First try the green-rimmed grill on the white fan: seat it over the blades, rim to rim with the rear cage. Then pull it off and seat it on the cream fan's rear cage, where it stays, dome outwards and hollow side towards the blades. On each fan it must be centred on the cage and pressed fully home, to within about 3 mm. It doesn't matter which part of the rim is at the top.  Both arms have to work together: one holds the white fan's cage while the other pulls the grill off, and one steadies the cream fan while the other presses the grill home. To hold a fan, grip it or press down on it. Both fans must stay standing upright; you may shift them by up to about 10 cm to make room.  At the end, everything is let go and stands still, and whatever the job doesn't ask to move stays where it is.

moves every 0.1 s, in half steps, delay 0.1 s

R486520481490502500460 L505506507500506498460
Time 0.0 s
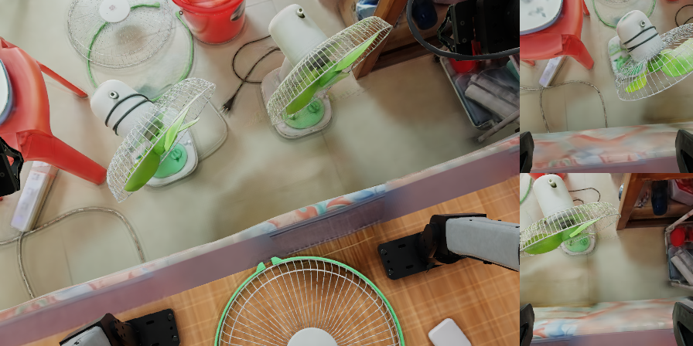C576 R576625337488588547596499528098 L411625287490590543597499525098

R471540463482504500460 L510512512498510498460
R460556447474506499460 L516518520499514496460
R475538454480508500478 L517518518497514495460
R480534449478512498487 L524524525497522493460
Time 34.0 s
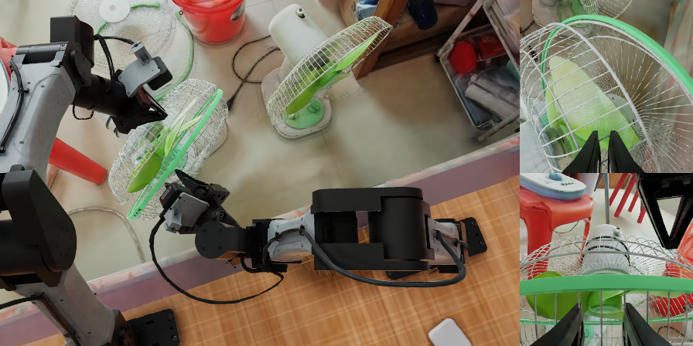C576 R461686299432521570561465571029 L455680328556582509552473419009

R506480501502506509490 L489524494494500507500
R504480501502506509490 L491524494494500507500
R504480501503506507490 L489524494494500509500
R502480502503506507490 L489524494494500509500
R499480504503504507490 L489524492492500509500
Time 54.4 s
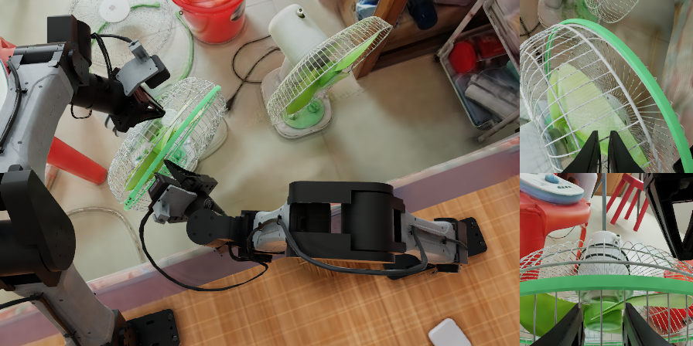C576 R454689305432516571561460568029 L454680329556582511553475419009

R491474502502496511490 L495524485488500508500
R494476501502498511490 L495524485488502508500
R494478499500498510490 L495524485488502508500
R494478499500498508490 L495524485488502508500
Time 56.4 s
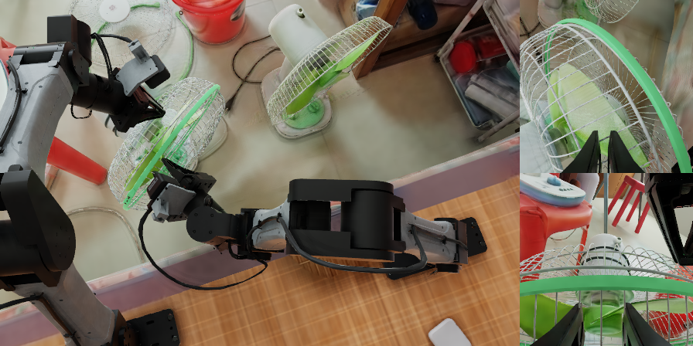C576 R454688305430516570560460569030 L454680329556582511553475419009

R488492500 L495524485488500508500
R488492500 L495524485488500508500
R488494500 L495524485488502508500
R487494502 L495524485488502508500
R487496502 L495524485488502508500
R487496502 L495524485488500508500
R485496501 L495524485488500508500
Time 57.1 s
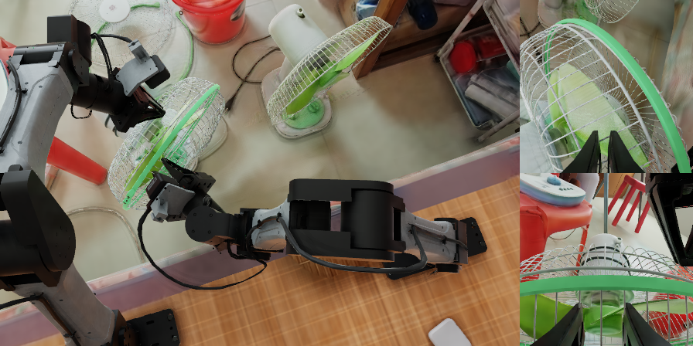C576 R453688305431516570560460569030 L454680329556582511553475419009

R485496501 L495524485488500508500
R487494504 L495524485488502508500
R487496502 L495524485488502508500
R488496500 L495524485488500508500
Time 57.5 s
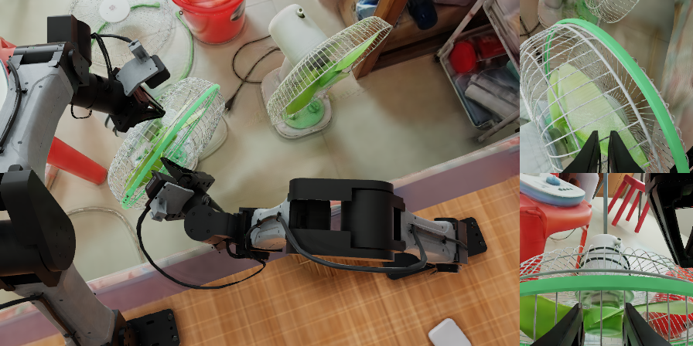C576 R453688306431516570561460569030 L454680329556582511553475419009

R488496500 L495524485488500508500
R490496500 L495522485488502508500
R490498498 L495524485488500508500
R494498499 L495524485488500508500
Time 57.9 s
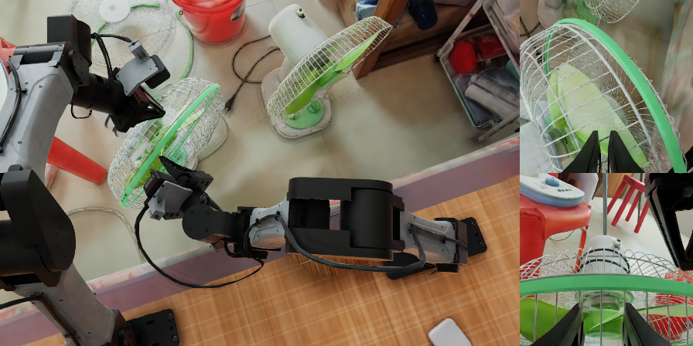C576 R452688306431516570561460569030 L454680329556582511553475419009

R496498501 L495524485488502508500
R498498502 L495524485488502508500
L495524485488500508500
L495524485488500508500
L495524485488502508500
L495524485488500508500
L495524485488500508500
L495524485488500508500
L495524485488500508500
L495524485488502508500
R503500496501500504490 L493524486488500508500
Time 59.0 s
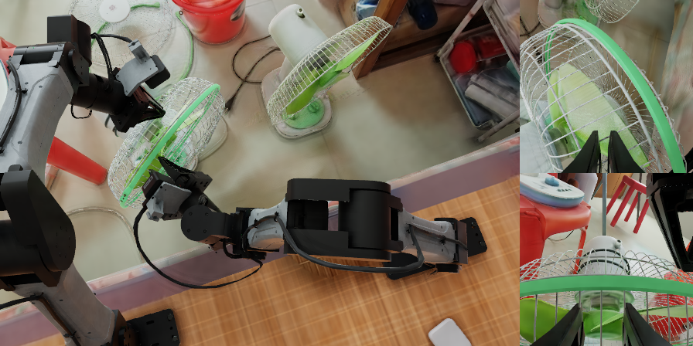C576 R452688306431516571561459568030 L454680329556582511553475419009

R507500493503498505490 L490524490488502508500
R511502494503498505490 L488524489488500508500
R513502495503498505490 L487524491488500508500
R516504493503498505490 L487524491490500508500
R520506494 L487524491490500508500
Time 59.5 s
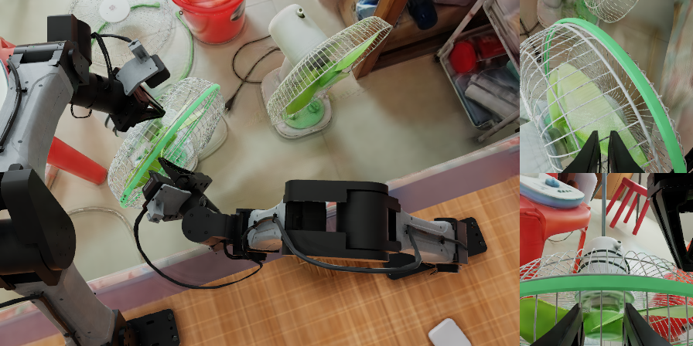C576 R452688306431515571561459568030 L454680329556582510553475419009

R524506493499500504490 L487524491491500506500
R526508491498500502490 L489524492491502506500
R531508486496502499490 L489524492491502506500
R534510484 L492524490490502508500
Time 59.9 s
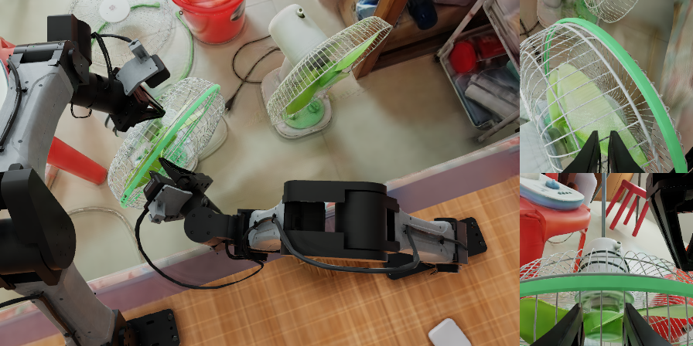C576 R452688305431513571561459568030 L454680329556582510553474419009

R534510482495502497490 L492524490491502506500
R537512481495502495490 L489524492491502506500
R537512477495502495490 L489524492491500506500
R540514473495502493490 L490524490491502506500
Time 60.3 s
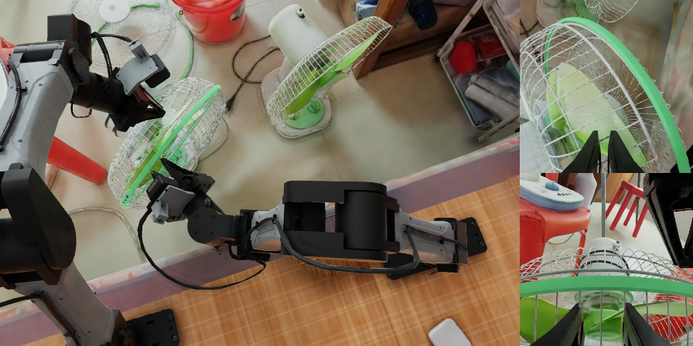C576 R453688305430512571562460568030 L454680329556582510553474419009

R538514475496502491490 L492524490493502507500
R535514480496502489490 L491524492493502507500
R531514480496502489490 L491524492493502507500
R531514480496502489490 L489524492493502507500
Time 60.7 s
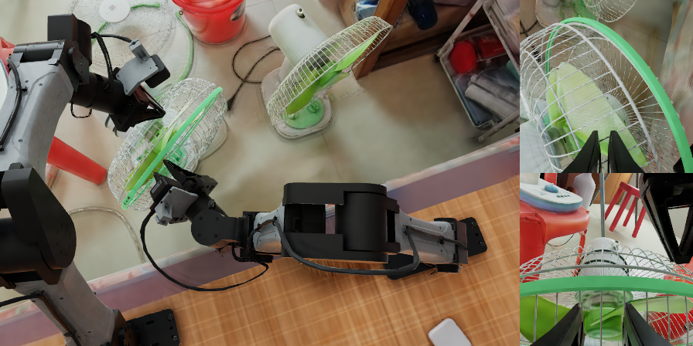C576 R454688305431512571563462568030 L454680329556582510553474419009

R531514480496502489490 L489524492493502507500
R531514480496502489490 L491524492493502507500
R526514481498502489490 L491524494492502509500
R519520496498502487490 L491524494493502507500
R515524517500504488490 L489524494493502507500
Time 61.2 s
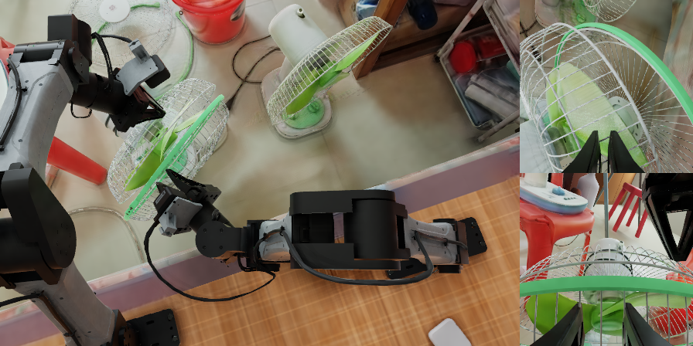C576 R456686299429512569562464570030 L454680328556582509553473419009

R518540524499506484490 L489524494493500507500
R516552520500504480490 L489524494493502507500
R515552509500502480490 L491524494493502507500
R510548500500500482490 L491524494493502507500
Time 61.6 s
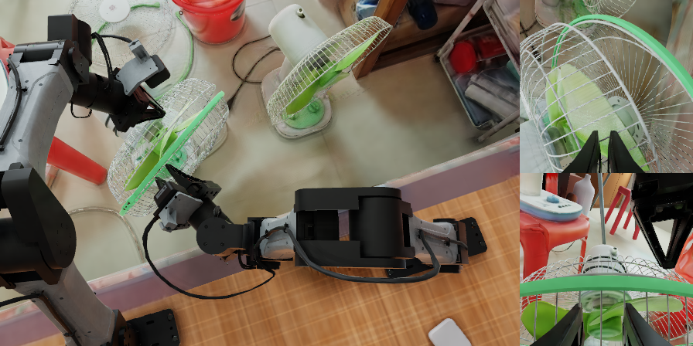C576 R457684301430511571564465568030 L454680329556582509553473419009

R507540497501500486490 L491524494493502507500
R503532496500500490490 L489524494493502507500
R502524498502500492490 L491524494493502507500
R500512500 L491524494493502507500
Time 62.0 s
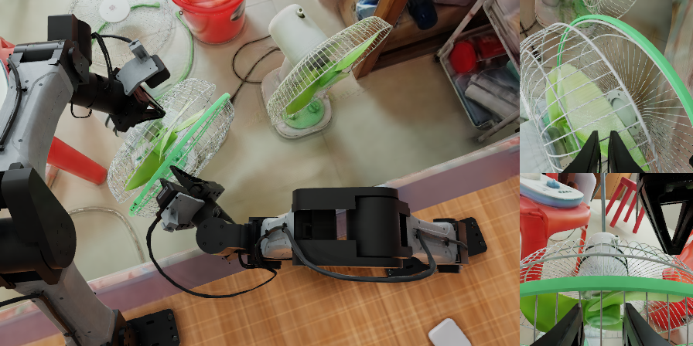C576 R458689301431516571562461568030 L454680329556582509553473419009

L491524494493502507500
R498496500 L489524494493502507500
R498494500 L489524494493502507500
R498494500 L491524494493502507500
R500496502 L491524494493502507500
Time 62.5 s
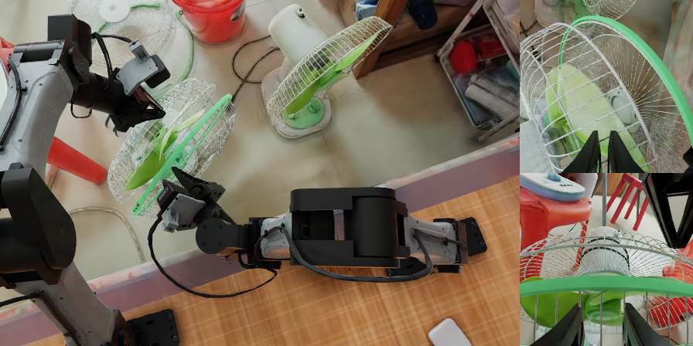C576 R458690301432516571561460568030 L454680329556582509553473419009

R500494502 L491524494493502507500
R500496502 L489524494493502507500
R498496500 L491524494493502507500
R498496500 L491524494493502507500
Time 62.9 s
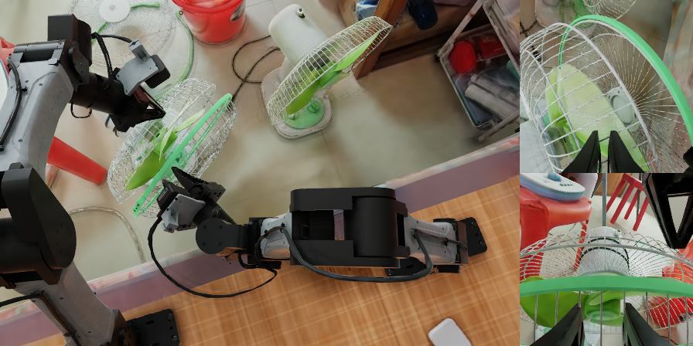C576 R458690301431516571561459568030 L454680329556582509553473419009

R500496500 L491524494493502507500
R506486499497500504490 L489524494493502507500
R511478496 L489524494493502507500
R526454495487500505490 L491524494493502507500
R538426495478498510490 L491524494493502507500
R533416497477498514490 L491524494493502507500
R532410494474498519490 L491524494493502507500
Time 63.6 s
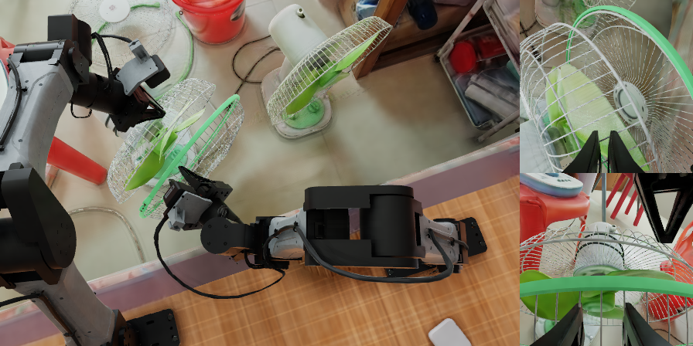C576 R463683301432519571562464570030 L454680329556582509553473419009

R538428491470498516490 L491524494493502507500
R553442492467498510490 L489524494493502507500
R542462494474498505490 L489524494493502507500
R542456492476498509490 L491524494493502507500
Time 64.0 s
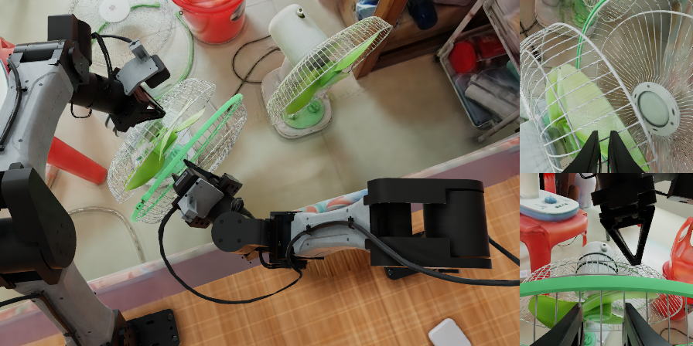C576 R468670300430520569565478573030 L454680329556582509553473419009

R545454489475498513490 L491524494493502507500
R558446485473498515490 L491524494493502507500
R541452488477498514490 L489524494493502507500
R542446486478498518490 L489524494493502507500
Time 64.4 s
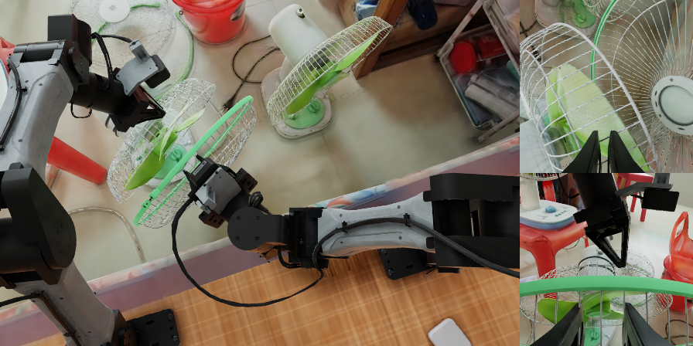C576 R474663299429521568567487574030 L454680329556582509553473419009

R546452487476498518490 L491524494493502507500
R558446485476500518490 L491524494493502507500
R544456486481500514490 L491524494493502507500
R545454489478498516490 L491524494493502507500
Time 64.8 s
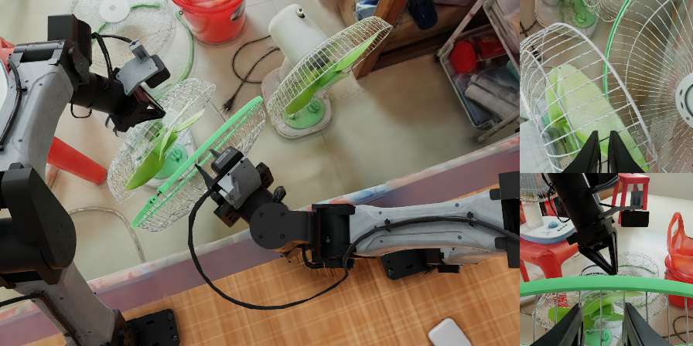C576 R480653299428520567568499573030 L454680329556582509553473419009

R553460492477498514490 L491524494493502507500
R567454493475500513490 L489524494493502507500
R552464494479498512490 L489524494493502507500
R555472499478500510490 L491524494493502507500
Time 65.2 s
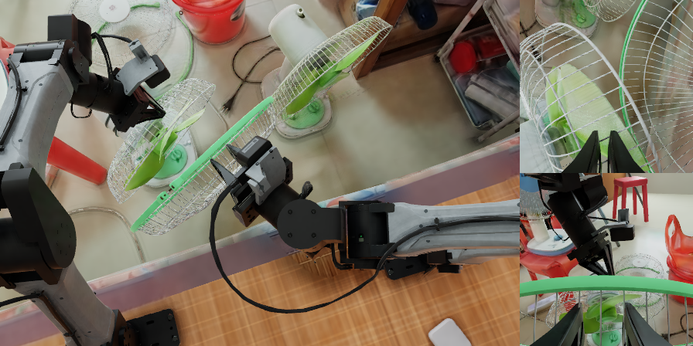C576 R488644298427518566568510572030 L454680329556582509553473419009

R562486506476498505490 L491524494493502507500
R577482511474500505490 L491524494493502507500
R562486506478500506490 L489524494493502507500
R562498508479500504490 L489524494493502507500
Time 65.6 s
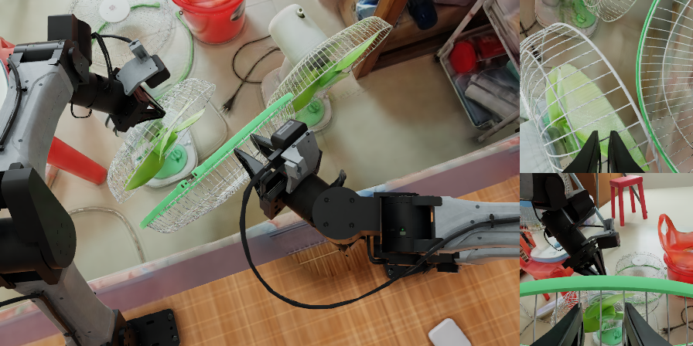C576 R499636300428519567569520569030 L454680329556582509553473419009

R564516515478498500490 L491524494493502507500
R579518524476500497490 L491524494493502507500
R560514514480498498490 L491524494493502507500
R552526515482498498490 L493508494495500505500
